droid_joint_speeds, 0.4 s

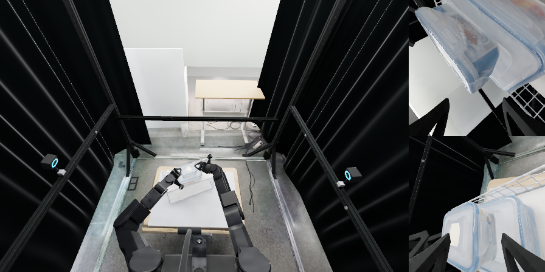R joints -53 -2 20 -43 -67 1 56, 666 28 328, 41 79 -45, 23 -57 -79, 60. L joints 48 -34 -50 87 -59 -41 3, 613 176 330, 81 -33 -48, -23 57 -79, 64. Camera -80 -1 1412, 71 -1 -71, 0 -100 2

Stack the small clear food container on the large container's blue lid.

[0.37, 0.30, 0.03, -1.05, -0.15, -0.54, 0.26, 0.39, -0.22, -0.20, 0.17, 0.75, 0.25, -0.40, -0.32, 0.36]
